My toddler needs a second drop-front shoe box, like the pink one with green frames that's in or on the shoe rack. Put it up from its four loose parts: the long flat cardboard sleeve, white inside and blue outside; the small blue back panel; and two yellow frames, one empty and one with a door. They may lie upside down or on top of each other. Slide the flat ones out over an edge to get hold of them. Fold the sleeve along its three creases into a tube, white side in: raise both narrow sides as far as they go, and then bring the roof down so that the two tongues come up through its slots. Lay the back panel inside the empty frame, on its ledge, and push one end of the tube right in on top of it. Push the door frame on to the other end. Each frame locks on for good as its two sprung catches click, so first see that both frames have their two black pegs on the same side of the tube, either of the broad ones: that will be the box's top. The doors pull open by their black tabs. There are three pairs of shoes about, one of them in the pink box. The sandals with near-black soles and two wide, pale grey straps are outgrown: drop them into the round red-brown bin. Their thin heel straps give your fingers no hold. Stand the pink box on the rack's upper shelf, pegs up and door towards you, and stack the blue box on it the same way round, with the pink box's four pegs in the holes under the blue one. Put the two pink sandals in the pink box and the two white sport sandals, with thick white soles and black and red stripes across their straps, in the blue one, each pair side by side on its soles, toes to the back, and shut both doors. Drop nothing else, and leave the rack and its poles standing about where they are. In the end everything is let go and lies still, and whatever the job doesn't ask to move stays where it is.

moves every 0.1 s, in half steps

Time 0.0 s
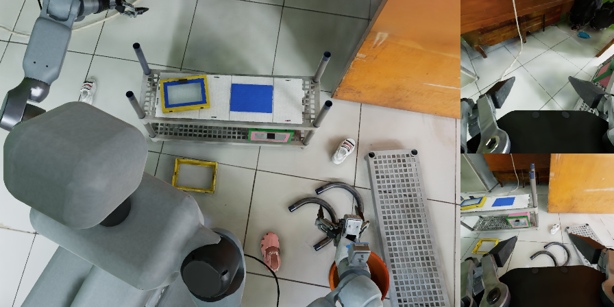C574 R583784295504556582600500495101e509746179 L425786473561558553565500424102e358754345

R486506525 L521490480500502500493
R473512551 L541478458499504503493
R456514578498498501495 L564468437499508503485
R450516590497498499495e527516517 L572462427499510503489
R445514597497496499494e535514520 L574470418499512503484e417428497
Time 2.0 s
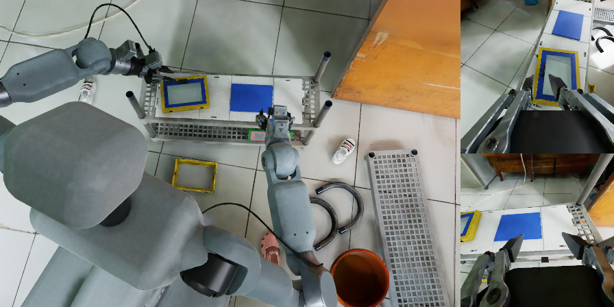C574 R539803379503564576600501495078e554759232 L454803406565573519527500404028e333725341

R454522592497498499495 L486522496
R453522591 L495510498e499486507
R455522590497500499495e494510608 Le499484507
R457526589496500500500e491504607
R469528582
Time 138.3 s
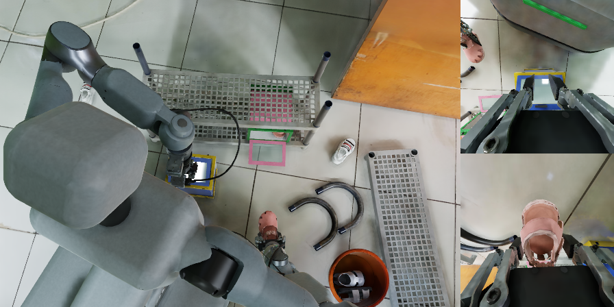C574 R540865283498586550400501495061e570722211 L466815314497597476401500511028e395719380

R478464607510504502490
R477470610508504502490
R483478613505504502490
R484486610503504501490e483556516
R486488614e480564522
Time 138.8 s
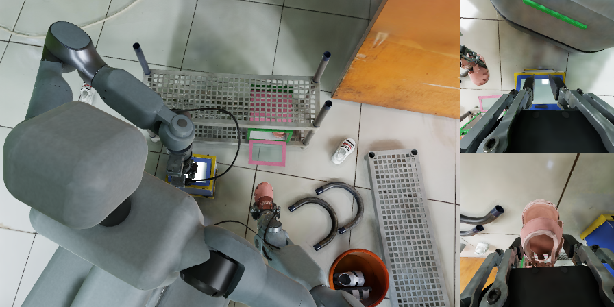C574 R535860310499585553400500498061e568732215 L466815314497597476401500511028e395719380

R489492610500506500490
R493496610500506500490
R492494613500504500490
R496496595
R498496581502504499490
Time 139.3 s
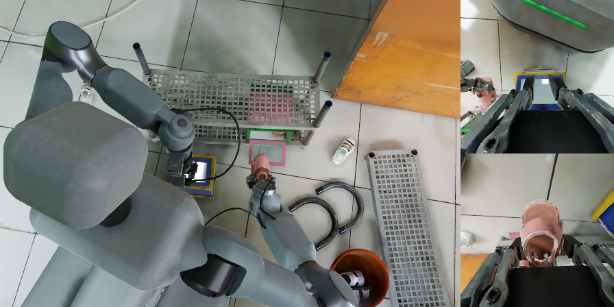C574 R532859336500585553400500501061e564747226 L466815314497597476401500511028e395719380

R501500554
R498500539499502498490
R502500517
R499498507
hold
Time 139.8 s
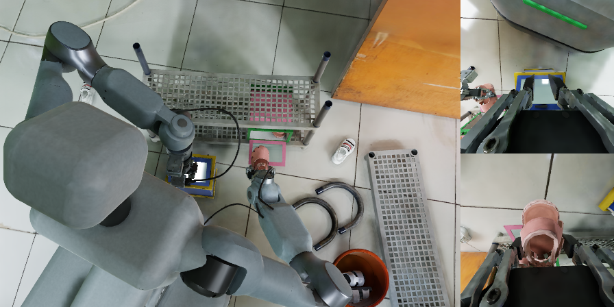C574 R532859342502585553400501502061e562751231 L466815314497597476401500511028e395719380

hold
R501506515498502501490
R501510531494502501490
R500510552494500501490
R502510560494500501490
R504512559494500501490
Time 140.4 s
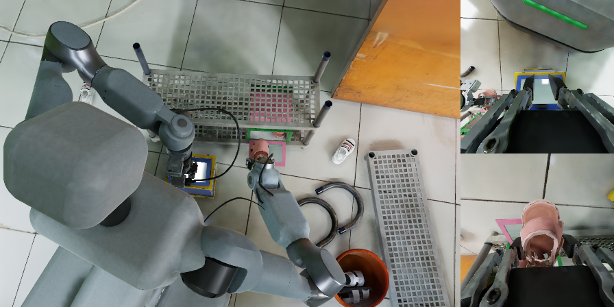C574 R532861352501588548400500502061e560756240 L466815314497597476401500511028e395719380

R504512559493500499490e497512567
R504514554493500499490e500504568
R502514551
R504514541496500500490
R502514533
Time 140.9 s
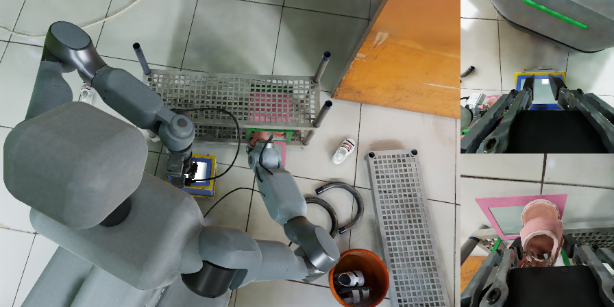C574 R532864365500590544400499502061e558758254 L466815314497597476401500511028e395719380

R503512528496500500490e504490546
R500512518e509484543
R505506513
R501506506
R496506502498500501517
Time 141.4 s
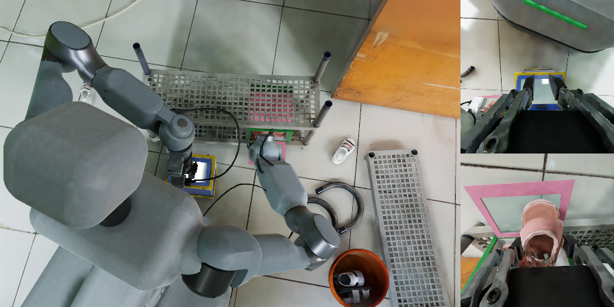C574 R533866368501591542400499503061e559757260 L466815314497597476401500511028e395719380

R496502502500500500517e504494512
R496502502500500500514e505492509
R499502498499500498505
hold
hold
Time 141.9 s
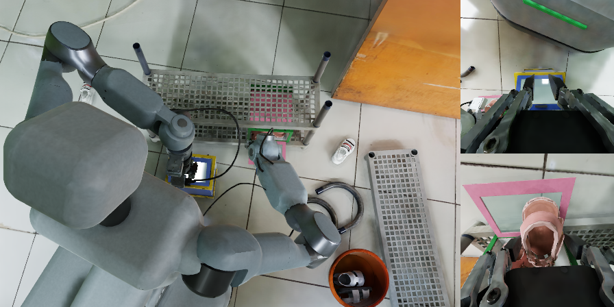C574 R533866369501591542400500503076e559756261 L466815314497597476401500511028e395719380

R495502498
R496502497
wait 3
R499500480
R498498462503500501500
R500498445505502502500
R499498439506502499500
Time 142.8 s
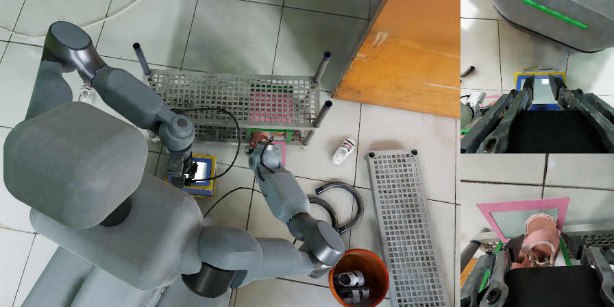C574 R533866361501590544400499504076e562754254 L466815314497597476401500511028e395719380

R497498436509500500492e523476449
R495496439512500501492e522474448
R498500437513500500477
R494500442518500500482
R494502460516498500474
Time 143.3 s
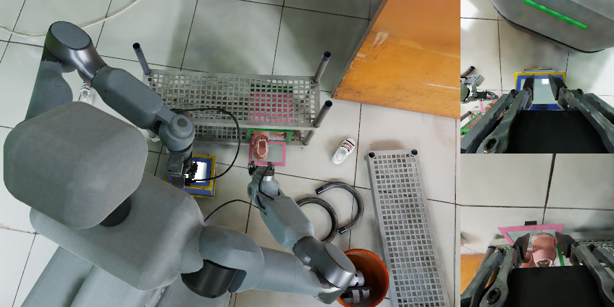C574 R533865347502583556400500505052e565750241 L466815314497597476401500511028e395719380

R496506475512498501483
R500502504509500500483
R502506517504500500491
R504502532504500498491
R506498540504500498495
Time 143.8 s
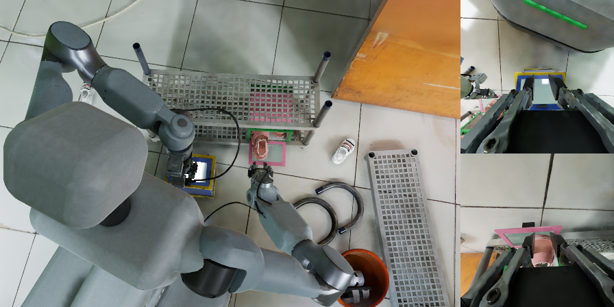C574 R532866349502580560400499504031e564751241 L466815314497597476401500511028e395719380

R506498545
R508498548
R507496551
R507496551
R504496550
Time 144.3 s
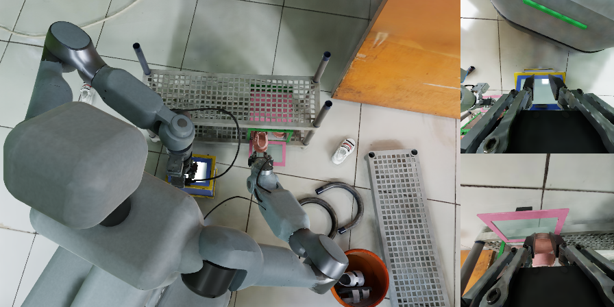C574 R532866360502580560400499504029e562754247 L466815314497597476401500511028e395719380

R506496549
R506496549
R508496548504502498500
R507498544504502500500
R507498539504500500500
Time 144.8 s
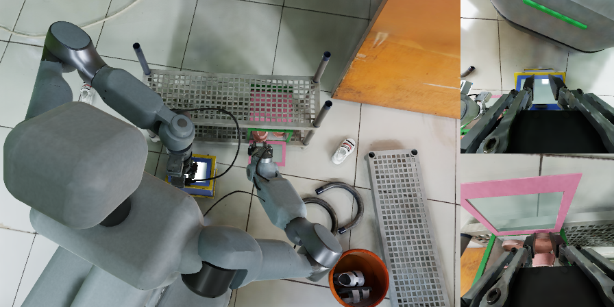C574 R533866370502579562400499504029e560757254 L466815314497597476401500511028e395719380

R508498532
R506496528504500498500
R504496520
R505496518504500500500
R504498512e495506498
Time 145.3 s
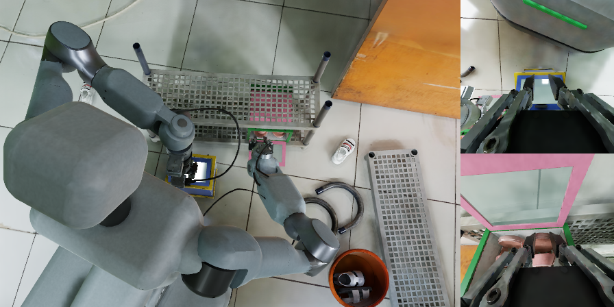C574 R533865375502577564400499504029e559757257 L466815314497597476401500511028e395719380

R504498507
hold
hold
hold
R502494483503500501500
R503488462504502500500
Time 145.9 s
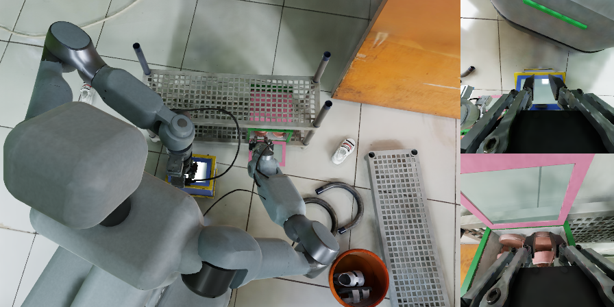C574 R534865374502576565400499505029e559757254 L466815314497597476401500511028e395719380

R504484448510508510500
R499476451517512523500
R507476453522520536500
R511474460524524544500
R514476467524526546500
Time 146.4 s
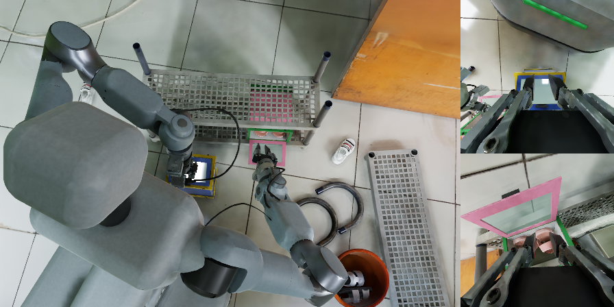C574 R534858364493562578407469517029e561754238 L466815314497597476401500511028e395719380

R516476471524526546500
R517480473523526547500
R523480474524524549500
R525478482525520550500
R525480487523518551500
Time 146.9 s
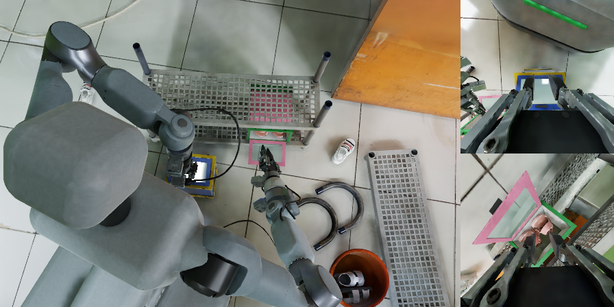C574 R537850359486538592436426521029e556757229 L466815314497597476401500511028e395719380

R525478496521512552500
R525478500519510553500
R531478506521510552500e463536511
R526478506522508554500e458540520
R527486504518508547500
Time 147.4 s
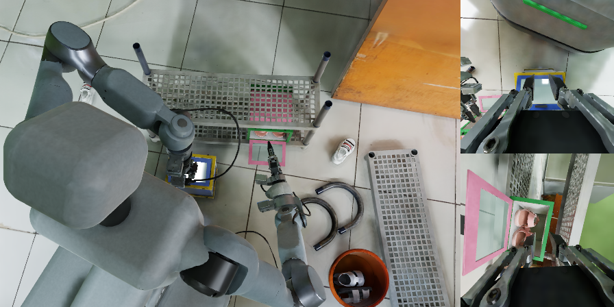C574 R541843360481510598482402506029e548764230 L466815314497597476401500511028e395719380

R528490501513508536500
R520490503510504527500
R514492504508502519500
R513498502505502509500
R507500501
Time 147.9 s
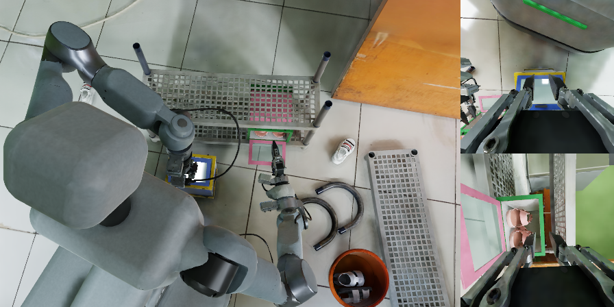C574 R544841360482499598501400499029e544768235 L466815314497597476401500511028e395719380

R505500502
hold
hold
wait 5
R497500520
R491500539
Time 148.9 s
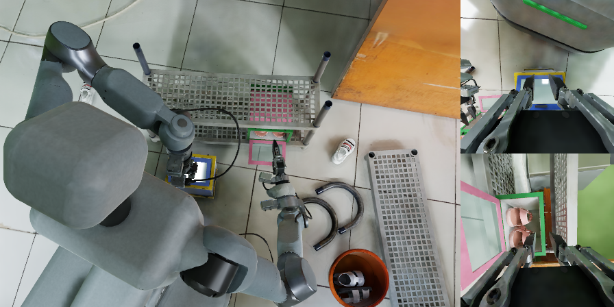C574 R544841363483499599500400499029e544769237 L466815314497597476401500511028e395719380

R489498556500502500500
R488500558
R490500553
R492500549
R495504537
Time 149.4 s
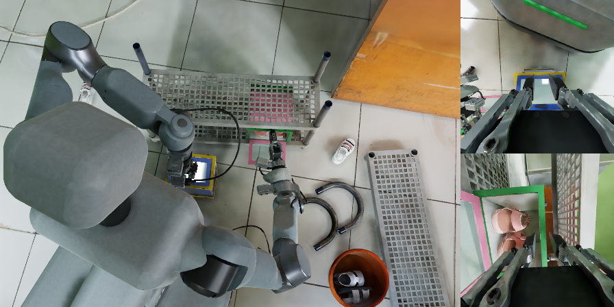C574 R541841376484499599501400499029e541771245 L466815314497597476401500511028e395719380

R494502528
R495504516
R495504512
R497504506499498498471
R498502501499500498471
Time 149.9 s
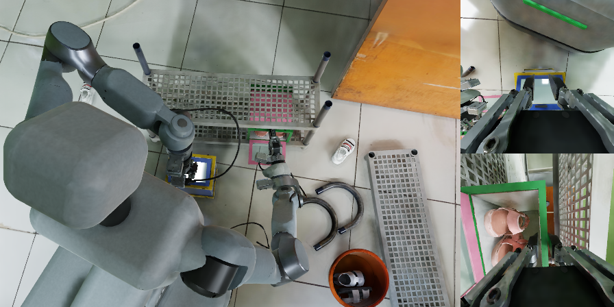C574 R541841380484499599500400499015e540772249 L466815314497597476401500511028e395719380

R499502498500500500482
R498504496498500501491
R499504498498500501491
R499504498498500501491
R498504496
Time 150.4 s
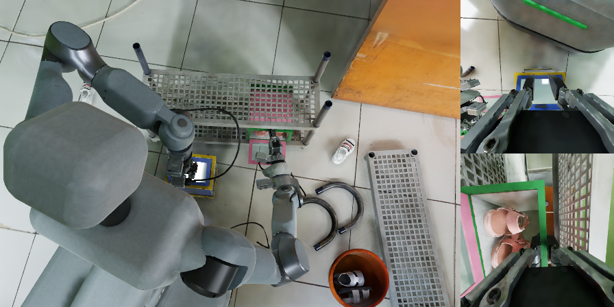C574 R541840380484499599501400499010e541772248 L466815314497597476401500511028e395719380

R498504496
R498504496
R498504496
R498504496
R498504496
R498504496
R499504498
R499504498
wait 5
R499494498
R498484496
R498478474
R499474455
R499474435
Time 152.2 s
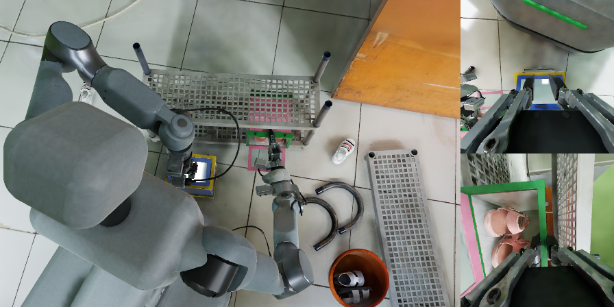C574 R540840372484502599501400502010e543769239 L466815314497597476401500511028e395719380

R497474427
R494476421
R494476421
R497476422
R497474422
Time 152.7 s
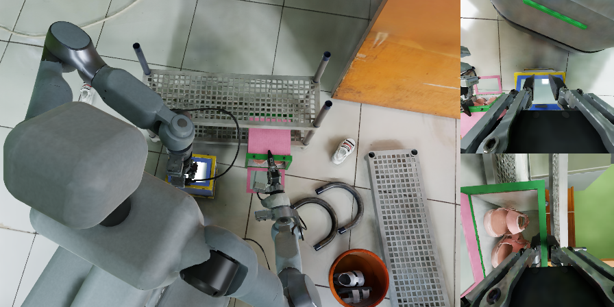C574 R539839350484502599501400502010e546763223 L466815314497597476401500511028e395719380

R497476422
R497476422
R498472424
R498468424
R498448440e508458446
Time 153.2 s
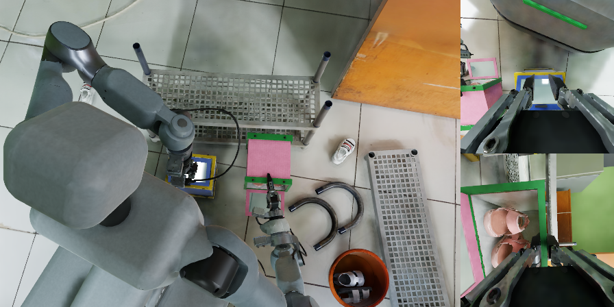C574 R538837327484502599501400502010e549754210 L466815314497597476401500511028e395719380

R499430455e515448447
R500400482506500499491
R500386500506500499491
R495374512509498500491
R493374513507498501491
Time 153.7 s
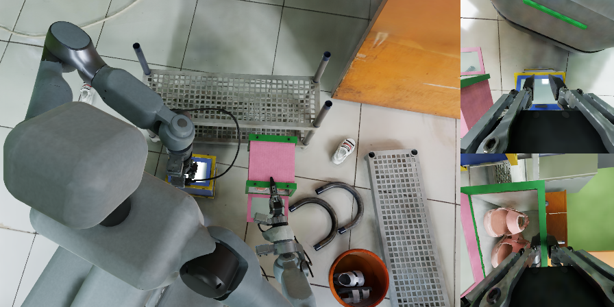C574 R539816321484502599500400502010e556737201 L466815314497597476401500511028e395719380

R493376513505498502491
R491376514507498501491
R491380516507498501491e536416499
R492382520505498502491e536414508
R496394539505498502491
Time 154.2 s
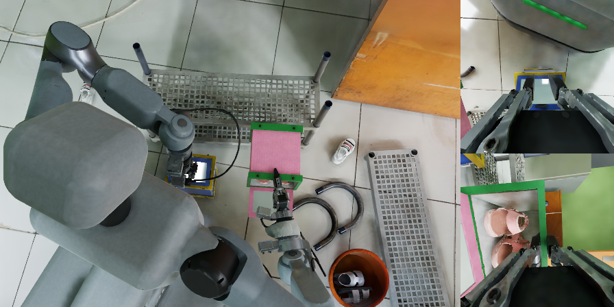C574 R539792324484503599500400503010e566717200 L466815314497597476401500511028e395719380

R495408555506498499491
R499438575506498499491
R502460594507498501491
R508470600509500500491
R514474599508500498491
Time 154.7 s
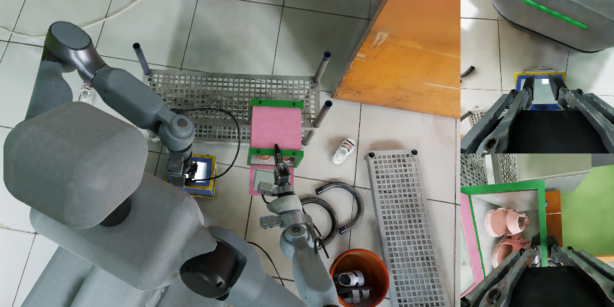C574 R539786342483503598501400503010e565722202 L466815314497597476401500511028e395719380

R515476601508500498491
R515478601508500498491
R514480599506500499491
R515480596505500497491
R513480593508500498491e478574548
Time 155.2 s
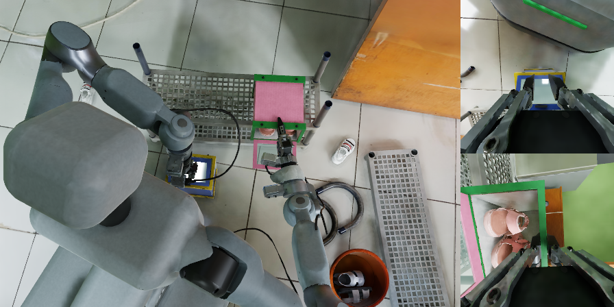C574 R542786365482502598501400502010e561741210 L466815314497597476401500511028e395719380

R512482591506500499491e476572553
R513486570
R514482552508502498491
R507486535506500499491
R502486526
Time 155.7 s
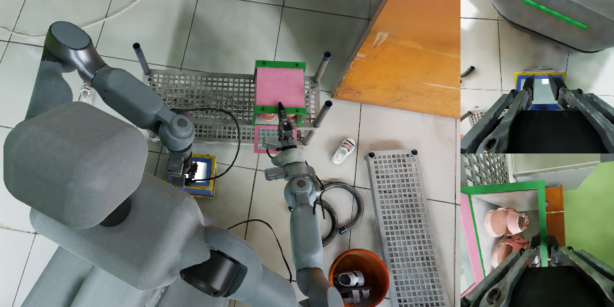C574 R543789377482502598501400502010e557752219 L466815314497597476401500511028e395719380

R505480518
R501478511
R499478507
R499476507
R499476507
R499476507
R499476507
R499476507
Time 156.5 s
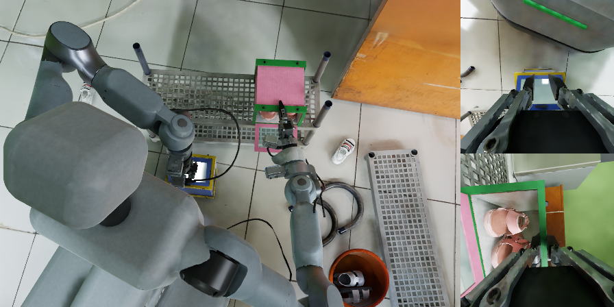C574 R543788378482501598501400501010e557752220 L466815314497597476401500511028e395719380

R501480506
R503486505
R502492504
R501494502
R501496502
R501496502
R501496502
R501496502
R501496502
R503496501
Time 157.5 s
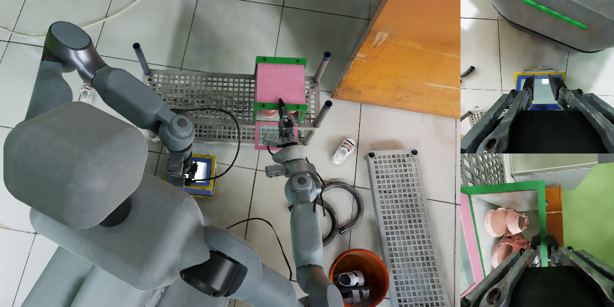C574 R544786379482500598501400500010e557752220 L466815314497597476401500511028e395719380

hold
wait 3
R500504500
R500510500
R500518500
R497522499
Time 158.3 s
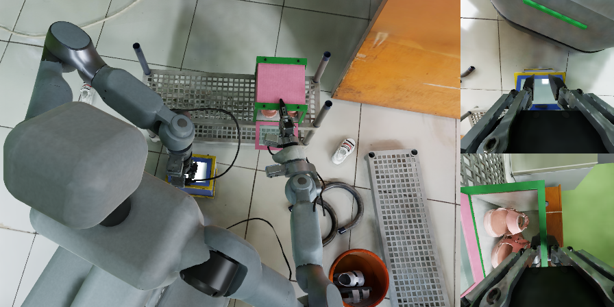C574 R544787379482499598500400499010e557753221 L466815314497597476401500511028e395719380

R497518499
R499514498
R499510498
R498508501
R498506501
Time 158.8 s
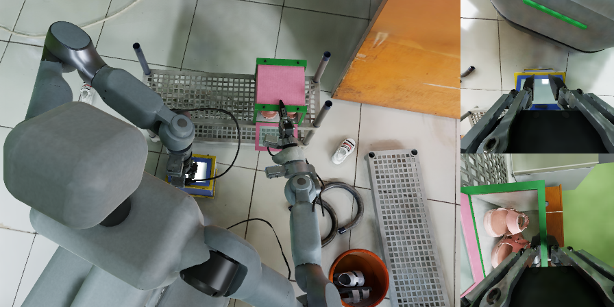C574 R544789379482499598500400499010e556754221 L466815314497597476401500511028e395719380

R497504499
R497504499
R497504499
R497504499
R497504499
R497504499
R497504499
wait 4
R502504499
R500506500
R500508500
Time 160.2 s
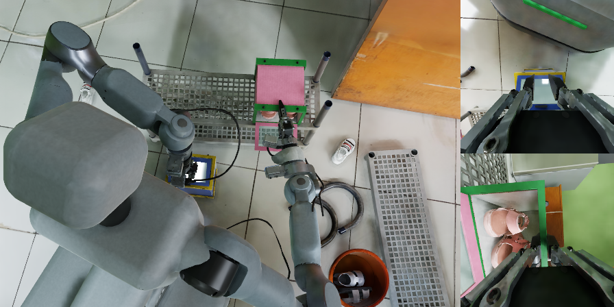C574 R544790379482499598500400499010e556754221 L466815314497597476401500511028e395719380

R500512500
R499514498
R501516497
R501516497
R500500500500500500491
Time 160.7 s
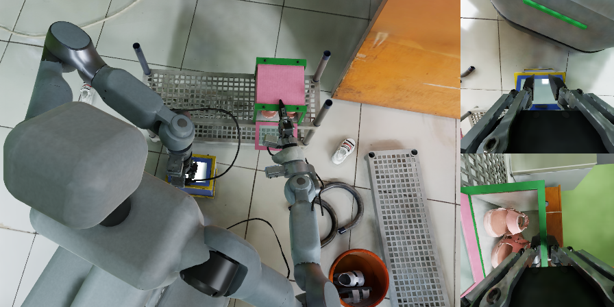C574 R544789379482498598500400498010e555755222 L466815314497597476401500511028e395719380

hold
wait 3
R500502500500500500514
hold
R500504500500500500510
R500508500
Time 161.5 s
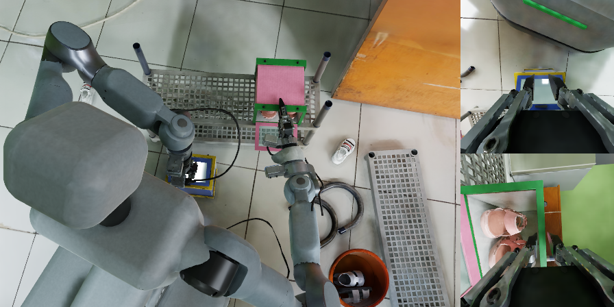C574 R544789379482497598501400497022e556754221 L466815314497597476401500511028e395719380

R504510482497500499506
R509512461497500499506
R514520433
R515526417
R517542409496502500495
